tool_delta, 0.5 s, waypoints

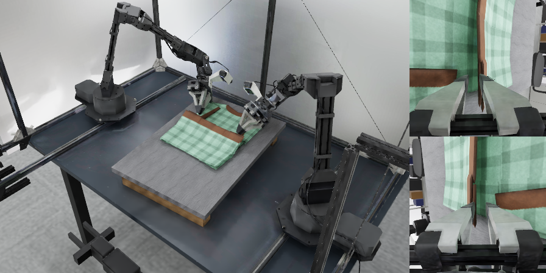R 122 861 1127, -73 59 -34, 39 77 51, 13. L -27 856 1243, -7 61 -79, -36 -75 -55, 14. Camera 989, 0 62 79, 100 0 0

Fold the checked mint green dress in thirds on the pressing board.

R505496495500502498513 L502503498499501501513
